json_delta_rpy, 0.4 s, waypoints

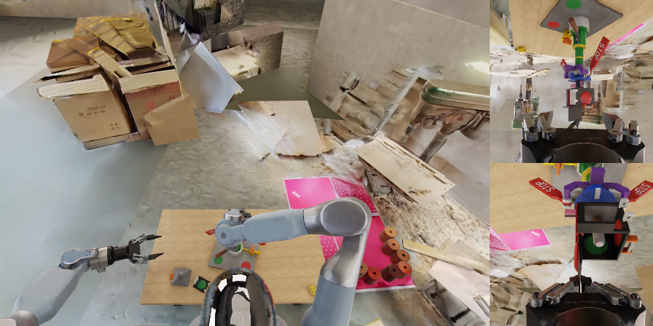R 509 -20 748, 70 -15 -70, 19 98 -2, 4. L 375 317 700, 32 -92 -23, 94 33 3, 74. Camera -59 1 1676, 68 -3 -74, -1 -100 2

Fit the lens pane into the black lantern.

{"right": {"position": {"x": 0.0, "y": 0.0, "z": -12.0}, "rotation": {"roll": 0.0, "pitch": 0.1, "yaw": 0.2}, "grip": 0.00}, "left": {"position": {"x": -0.1, "y": 0.0, "z": -0.1}, "rotation": {"roll": 0.0, "pitch": -0.1, "yaw": 0.0}}}
